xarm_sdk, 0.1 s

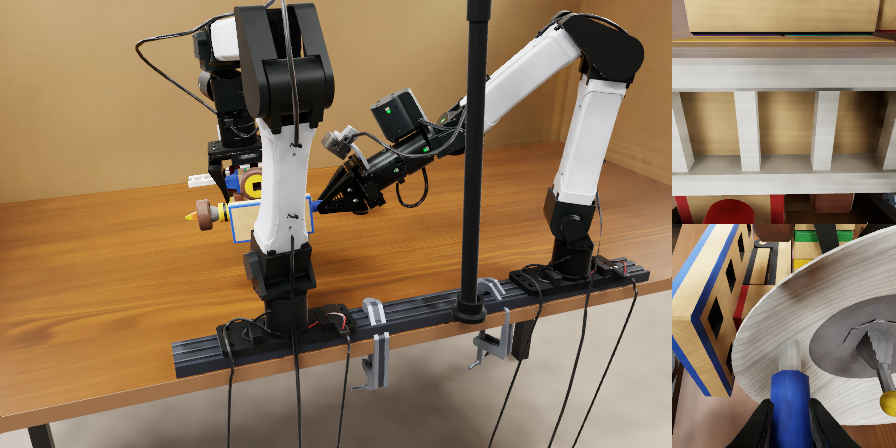R 146 144 151, 12 87 -48, 99 -15 -1, 17. L 193 261 168, -1 -8 -100, -15 -99 9, 63. Camera -722 420 517, 87 -30 -40, -33 -95 -1
right.set_servo_cartesian([145.9, 144.4, 151.1, -179.2, -61.2, 81.0])
right.set_gripper_position(148)
left.set_servo_cartesian([193.3, 260.5, 168.2, 175.1, 0.1, -8.6])
left.set_gripper_position(561)

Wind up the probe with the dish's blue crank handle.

right.set_servo_cartesian([142.3, 136.4, 120.8, -177.3, -56.7, 78.3])
right.set_gripper_position(0)
left.set_servo_cartesian([195.0, 258.2, 172.2, 174.4, -1.0, -9.0])
left.set_gripper_position(202)
